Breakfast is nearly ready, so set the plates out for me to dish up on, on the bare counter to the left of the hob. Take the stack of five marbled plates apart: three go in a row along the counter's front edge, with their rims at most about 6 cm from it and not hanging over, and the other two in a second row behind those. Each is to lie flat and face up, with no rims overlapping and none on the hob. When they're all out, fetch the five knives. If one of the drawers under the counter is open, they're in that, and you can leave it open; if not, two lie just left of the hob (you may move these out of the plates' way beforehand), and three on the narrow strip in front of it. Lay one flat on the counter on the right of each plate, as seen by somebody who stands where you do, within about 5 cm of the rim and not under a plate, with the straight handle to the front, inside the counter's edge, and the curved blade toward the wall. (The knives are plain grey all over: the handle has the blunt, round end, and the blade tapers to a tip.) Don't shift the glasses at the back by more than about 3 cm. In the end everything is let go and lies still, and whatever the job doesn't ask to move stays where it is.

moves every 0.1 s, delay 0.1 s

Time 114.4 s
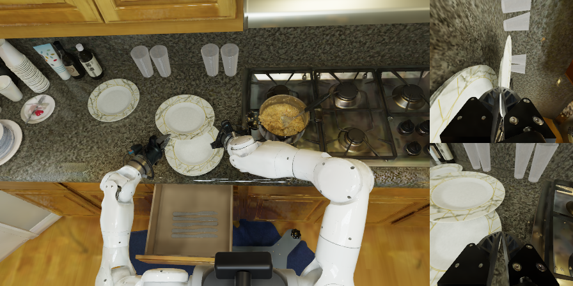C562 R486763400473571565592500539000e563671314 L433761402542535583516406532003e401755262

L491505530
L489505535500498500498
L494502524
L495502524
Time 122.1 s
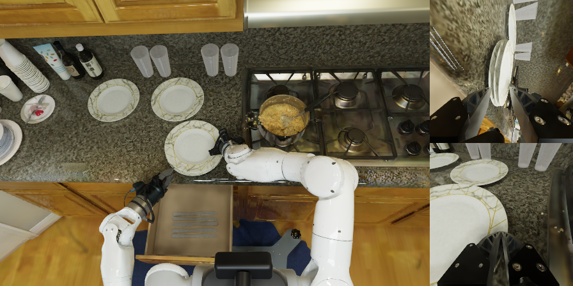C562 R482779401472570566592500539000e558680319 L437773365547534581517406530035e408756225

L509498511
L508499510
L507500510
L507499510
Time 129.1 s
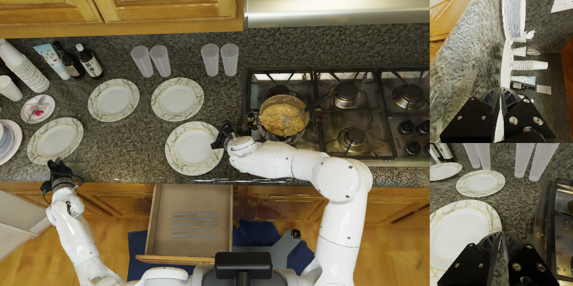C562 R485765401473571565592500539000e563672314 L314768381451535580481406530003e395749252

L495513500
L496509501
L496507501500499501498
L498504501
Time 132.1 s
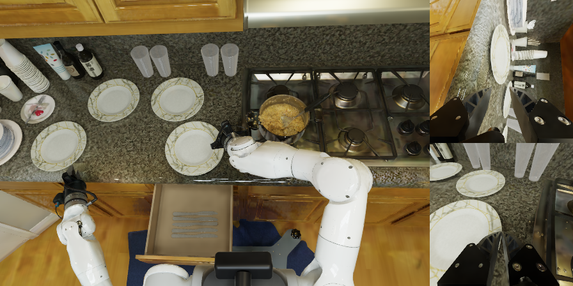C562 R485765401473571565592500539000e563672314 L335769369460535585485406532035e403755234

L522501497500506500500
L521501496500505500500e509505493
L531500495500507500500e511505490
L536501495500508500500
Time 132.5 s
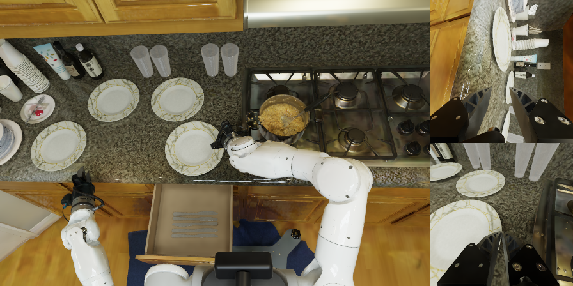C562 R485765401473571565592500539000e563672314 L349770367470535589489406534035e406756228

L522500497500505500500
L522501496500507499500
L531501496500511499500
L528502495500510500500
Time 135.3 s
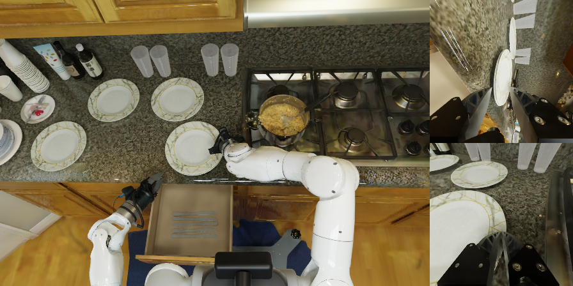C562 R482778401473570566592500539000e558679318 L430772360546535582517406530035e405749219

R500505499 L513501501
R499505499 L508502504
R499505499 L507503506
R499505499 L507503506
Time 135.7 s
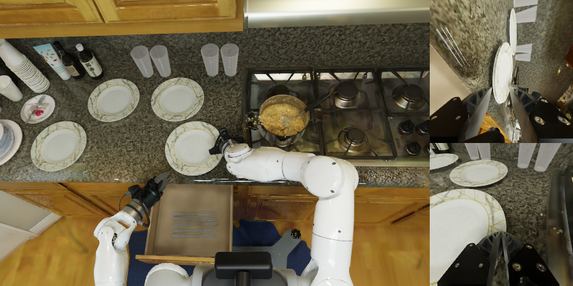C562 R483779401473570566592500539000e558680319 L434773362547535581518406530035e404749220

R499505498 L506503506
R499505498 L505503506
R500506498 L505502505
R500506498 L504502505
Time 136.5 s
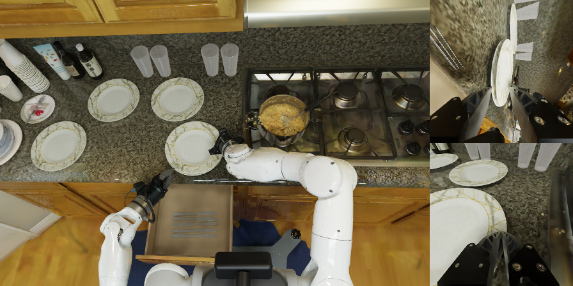C562 R482780402472570566592500539000e557681319 L437774365547534581518406530035e404751223

R500504497
R500504497
R500504497
R500503498
R500502499
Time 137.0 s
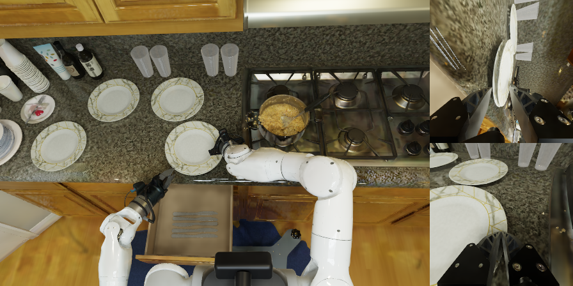C562 R482780401472570566592500539000e557681319 L437775365547534581518406530035e404751223

hold
hold
hold
hold
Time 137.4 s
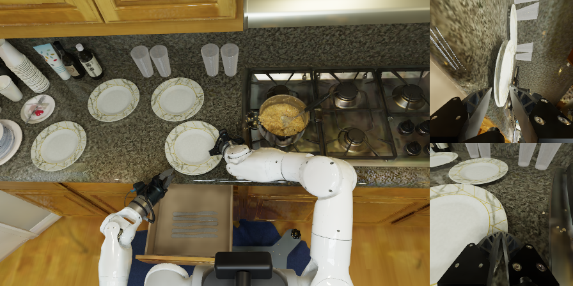C562 R482781401473570566592500539000e557681319 L437775365547534581518406530035e404751223

L505499505
L509497509
L510497510
L509498510
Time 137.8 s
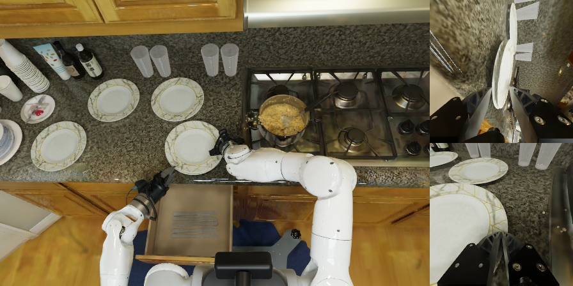C562 R482781401473570566592500539000e557681319 L439774368547534581517406530035e403751226

L507500511
L506500511
L506500510
L507501510
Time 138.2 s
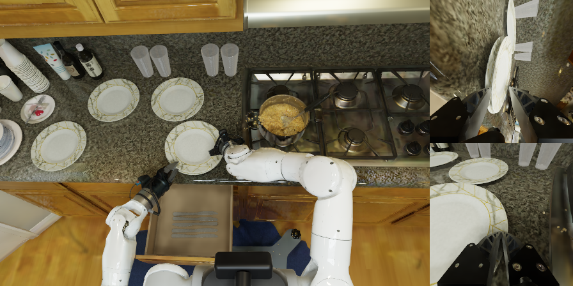C562 R482781401472570565592500539000e557680319 L442773372547534582517406530035e402752230

R501486500 L505501506500501500466
R503472500 L502501501500501500466
R505462504 L501499500500500500480
R507464506 L501498500
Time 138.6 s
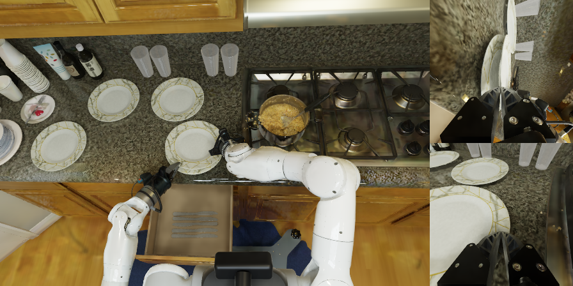C562 R483776400473572564592500539000e559678318 L443774374547535581517406530003e401753232

R507471505
R504479504
R501486504
R500491504
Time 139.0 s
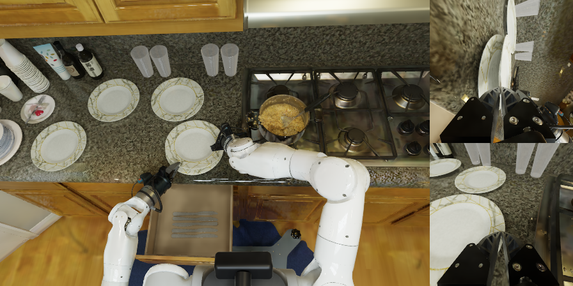C562 R485768400473572564592500539000e562673315 L443774374547535581517406530003e401752232

R501492504 L499493498
R501492504 L498489497
R500492504 L498489498
R500492505 L498494499
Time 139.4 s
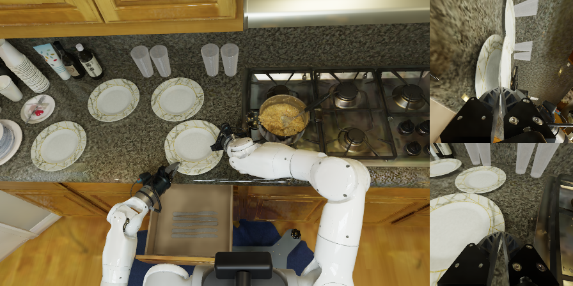C562 R485768400473571564592500539000e562673315 L442771373547534581517406530003e401752231

R500494504 L498495499
R501497503 L498493498
R500498501 L499492498
L498492498
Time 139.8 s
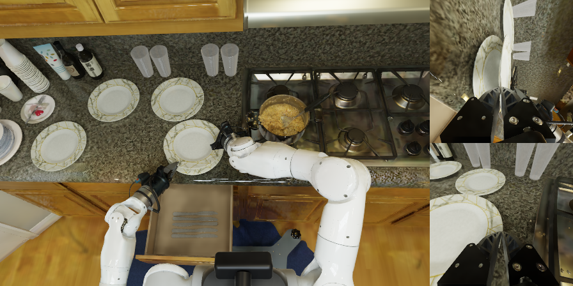C562 R485767401473571565592500539000e562673315 L442769372547534581517406530003e400751231

L498493498
L499496500
hold
hold
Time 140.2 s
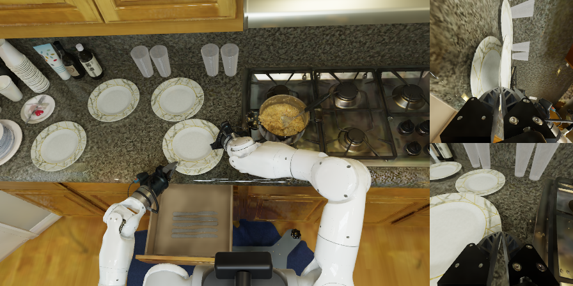C562 R485766401473571565592500539000e562672314 L442767372547535581517406530003e401751229

hold
R497487494499500500540 L487497500500494500498
R493474488499500500540 L475494500500489500498
R492474490501500500540 L478495499500491500498
R489486482501499500540 L480496500500491500498
R486494472500499500539 L475497500500489501498
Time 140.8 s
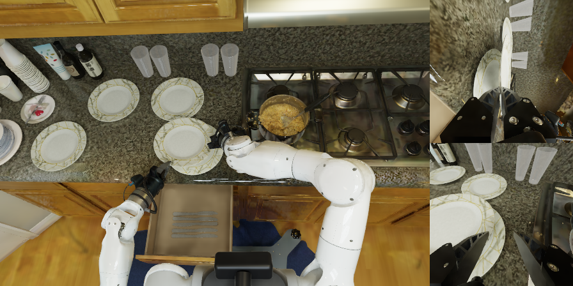C562 R483758396473571566592500538060e562668312 L433765372535535587512406532003e403752226

R482495466499499500524 L473496499500488501498
R486497476500499500508 L482496499500491500498
R500493478 L478497500500493500498
R514489476 L469499500499492500498
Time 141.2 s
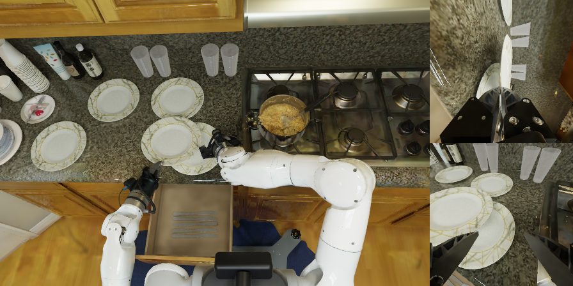C562 R479756385472571565592500539084e564664309 L424764372523535591509406534003e406753223

R517486475 L462499501499490500498
R524487485 L463501501500492500498
R531488494 L463502501500494500498
R536489499 L461503501500494500498
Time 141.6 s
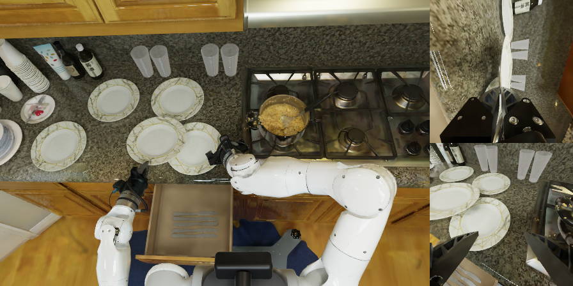C562 R489750379472570565592500539084e572660303 L409765372513536592504407536003e406753223

R525493499 L472501501500495501498
R525493499 L473501501500496501498
R529490499 L468502502500496500498
R535487501 L461503502500494500498
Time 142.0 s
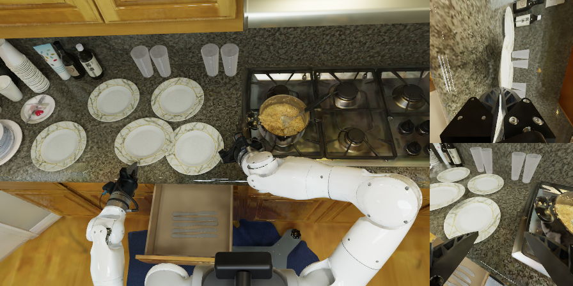C562 R500747378472571565592500539084e583660296 L396766372507536593502407536003e406753223

R524491500 L472501502501496500498
R524490501 L474501502
R528487501 L468503502
R533484503 L461504501
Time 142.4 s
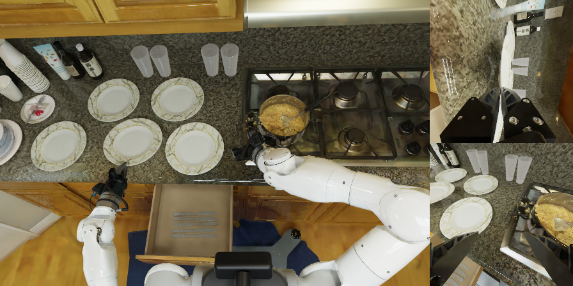C562 R511742379472571565592499539084e592661289 L385767373504536593501407536003e404752225

R523489501 L472502501
R522487502 L484506501
R526484503 L492511501
R531479506 L493516500
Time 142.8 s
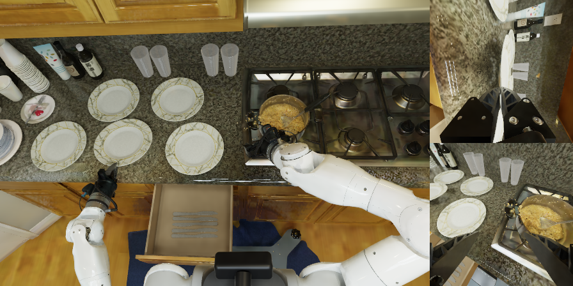C562 R522736380472571565592499540084e600663282 L377770373504536593501407536003e402751227

R522486504 L495511500
R521484505 L497507501
R525481505 L499506501
R529476508 L500507500
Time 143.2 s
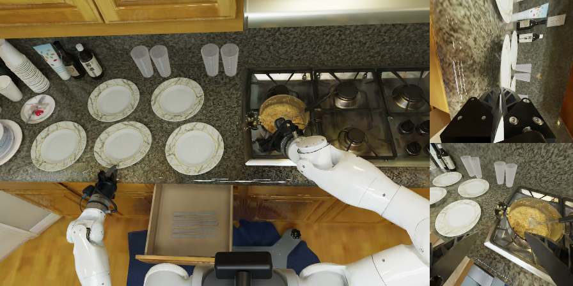C562 R532729381472571565592499540084e605665276 L375774373503536593501407536003e403752227

R520483505 L500505500
R520483505 L500502500500500500540
R525480506 L500500501500500500540
R527478508 L500501500500500500540
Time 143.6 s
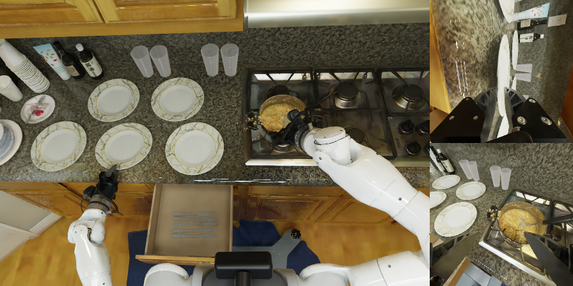C562 R541721383472571565592499540084e608668272 L376775373504536593501407536032e403752227

R520483506 L500501500500500500536
R516487504e498495494 L500502499499500500523
R514488503e497492494 L500502499499500500510
R514490503 Le503504502
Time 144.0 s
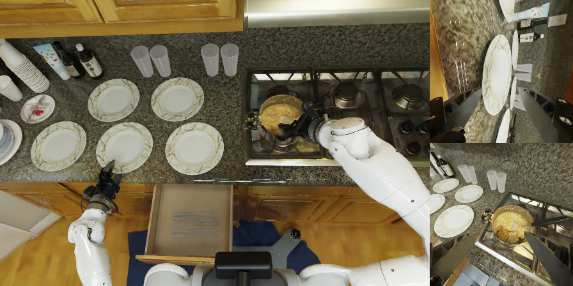C562 R548715385472570565592500539084e609668269 L376775373504536593501407536068e403752228

R510493503 Le503504502
R508494502
R507495501
R506495502e494490496
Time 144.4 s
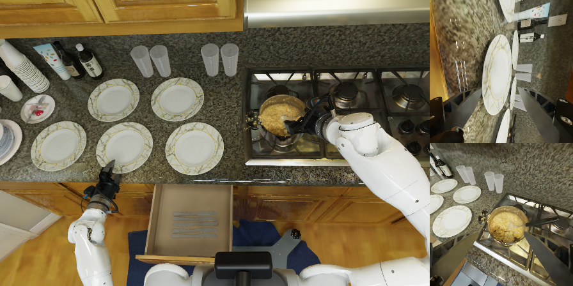C562 R551713386472571565592500539084e609667268 L376775373504536593501407536068e403753228

R505495502e492487495
R508496502
R506497501
R503499500
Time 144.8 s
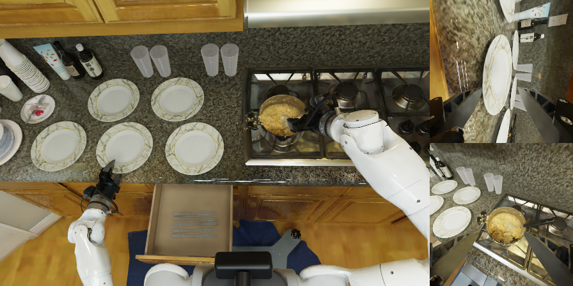C562 R553711386472570565592500539084e607664266 L376775373504536593501407536068e403753228

Re493490497
Re493490497
hold
hold
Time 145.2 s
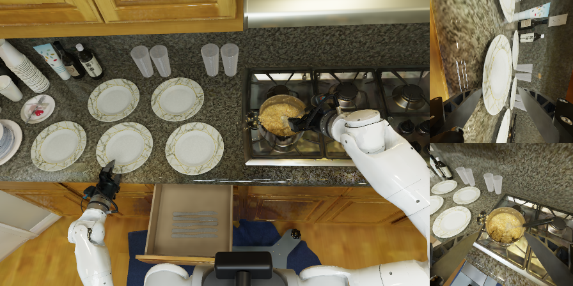C562 R553710386472570565592500539084e606662265 L376775373504536593501407536068e404753228

hold
hold
hold
hold
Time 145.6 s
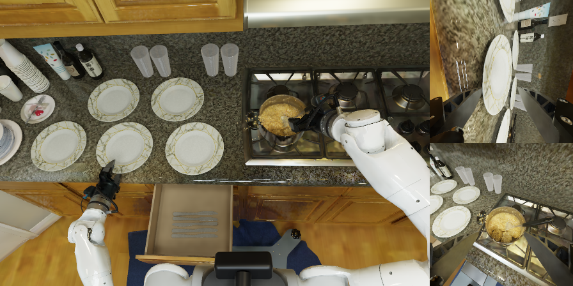C562 R554711386472571565592500539084e606662265 L376775373504536593501407536068e404753228

hold
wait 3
L499500487
L499499473
L499491467500500501472
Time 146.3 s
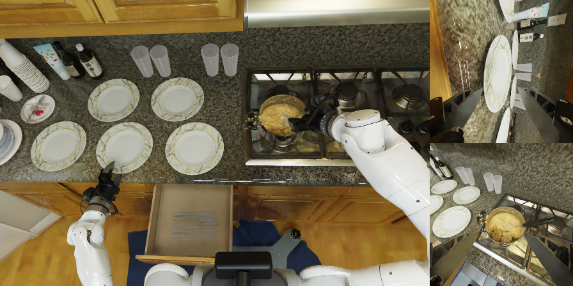C562 R554711386472571565592500539084e606662265 L376775368504536593501407536068e405753224

L501481468500501501472
L509489478503507505484
L516503487505513510500
L519514490505515510500
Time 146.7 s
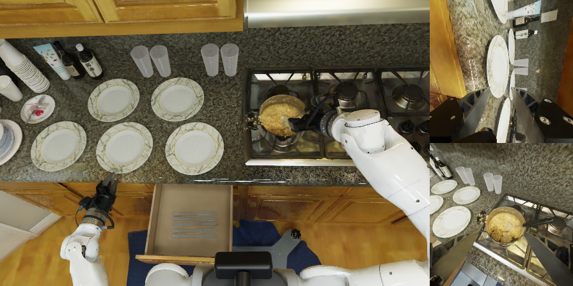C562 R554711386472571565592500539084e606662265 L380771359511532594513406531041e409752218

L520517490505515509500
L521517491505514509500
L521515492505514509500e491489497
L522514492505515509500e484482496
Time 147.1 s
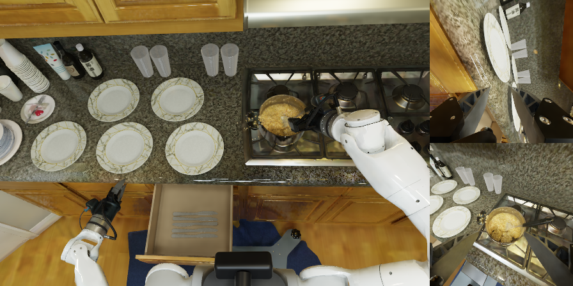C562 R554711386472571565592500539084e606662265 L389776356527527592533407517041e409752218

L523520488503515510500
L523519489504515509500
L523516490505515509500e478477504
L522516490505515510500e475473505
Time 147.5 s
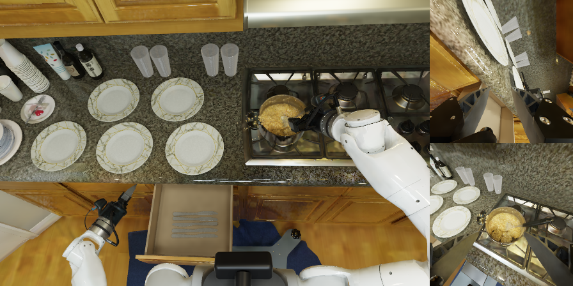C562 R554711386472571565592500539084e606662265 L398781352543525587549413500041e403746218

L524522487503516510500
L523520488503515510500
L522518489504515510500
L522517490505516510500
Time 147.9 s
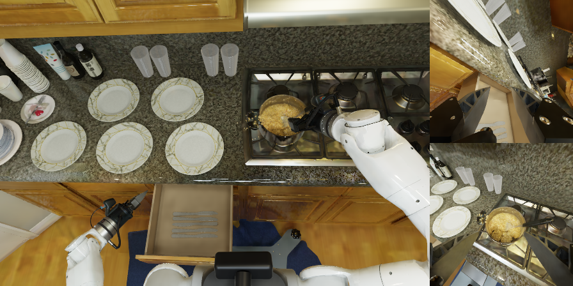C562 R554711386472571565592500539084e606662265 L407788348556528578560421485041e396740222

L522517491504516510500
L521515491504515510500
L520514491505515510500
L520514492505515510500
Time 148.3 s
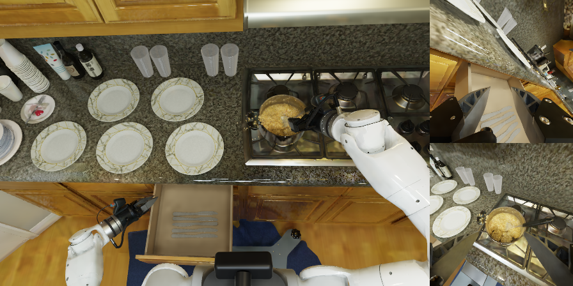C562 R554711386472571565592500539084e606662265 L416794344568532566566433465041e392736228

L520514492505516510500
L520514492505516510500
L519514492505515510500
L519514492505515510500
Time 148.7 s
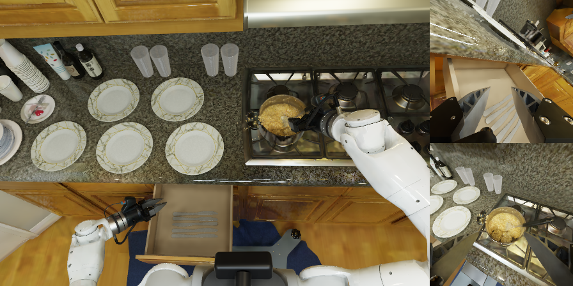C562 R554711386472571565592500539084e606662265 L425801341577540551564449443041e388734235

L520513492505516510500
L520513492505516510500
L520513492505516510500
L515509494505516510500
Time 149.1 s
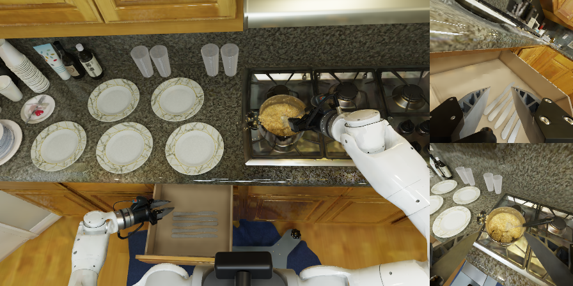C562 R554711386472571565592500539084e606662265 L432807338580549536556463426041e386732242

L510505496506516510500
L507504498506516510500
L507504497505516510500
L506504498505516510500
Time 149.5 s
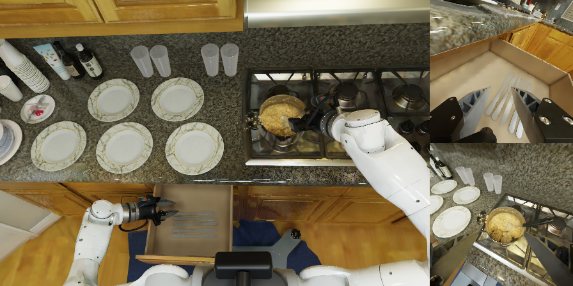C562 R554711386472571565592500539084e606662265 L435809336578559522542478412041e385731248

L506504498506516510500
L506503499506516510500
L506503498505516510500
L507504499505515510500
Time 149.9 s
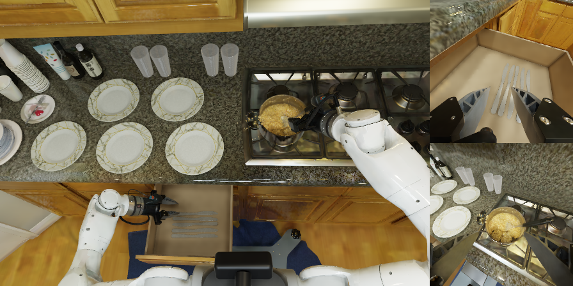C562 R554711386472571565592500539084e606662265 L437811335571570509522490403041e385731254

L507505498506516510500
L508508497505515508500e500499512
L508511498504513507500e501500512
L505515497502507505500
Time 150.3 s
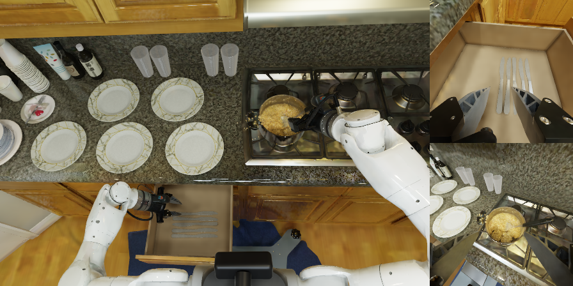C562 R554711386472571565592500539084e606662265 L439815335562578501503499400041e385732258

L506513498
L503513498
L501511499
L501509499
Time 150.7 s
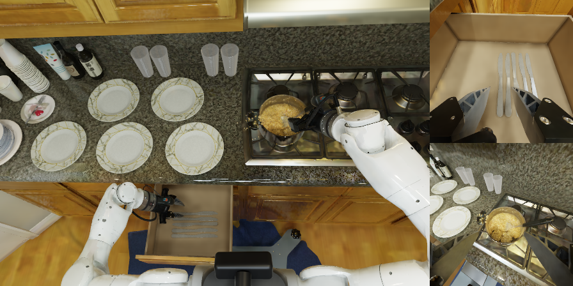C562 R554711386472571565592500539084e606662265 L441820335561579501501500400041e386734259

L501508499
L501508499e500498503
L501508499e499497503
L500507498
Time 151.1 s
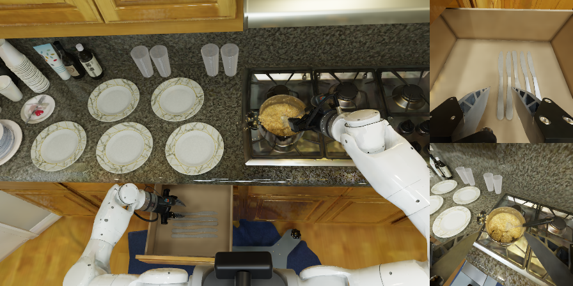C562 R554711386472571565592500539084e606662265 L441823335561579501501500400041e386735260

L500504498
hold
hold
hold
L501512500500500500481
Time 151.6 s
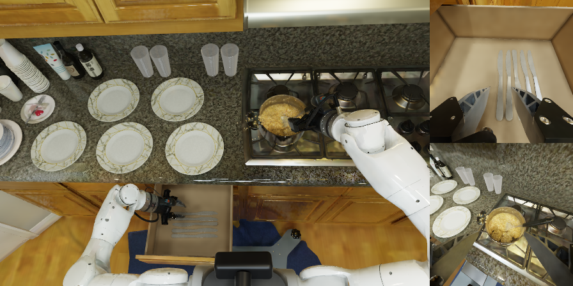C562 R554711386472571565592500539084e606662265 L441824335561579501501500400041e387736261

L502523502500500500481
L503523500499500499489
L501517500
L499512500
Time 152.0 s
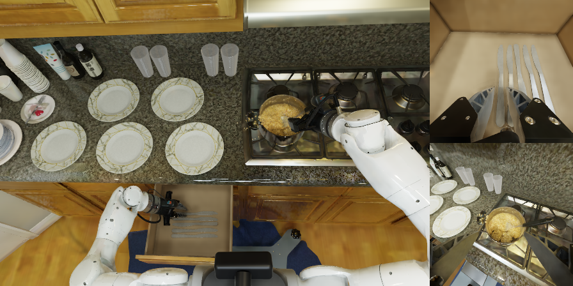C562 R554711386472571565592500539084e606662265 L442832335562579500501500400023e389739262

L500508500
L500505500
L499505499
L499505498499500501478
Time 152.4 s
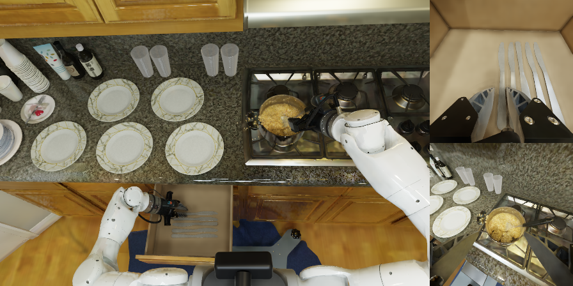C562 R554711386472571565592500539084e606662265 L442833336562578501501501400022e390741263

L499505496499500501479
L499504494499500501490e497495500
L499504494499500501490e497495500
L499499494498501501490
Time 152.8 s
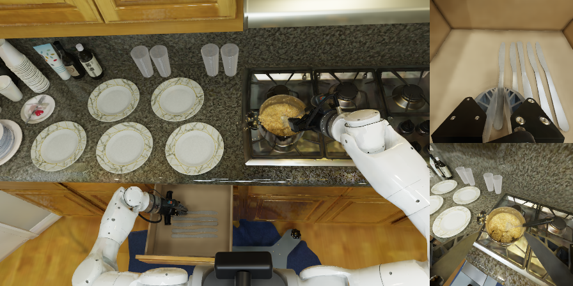C562 R554711386472571565592500539084e606662265 L442833337562579502501502400011e389740263

L499493494
L499482498
L500472501
L500481502
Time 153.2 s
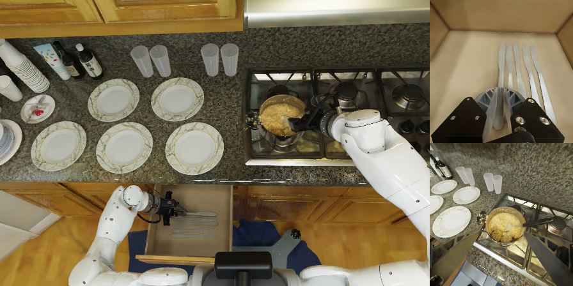C562 R554711386472571565592500539084e606662265 L442827335561579500501499400011e388737262

L501494501
hold
hold
L501498500
L501498500
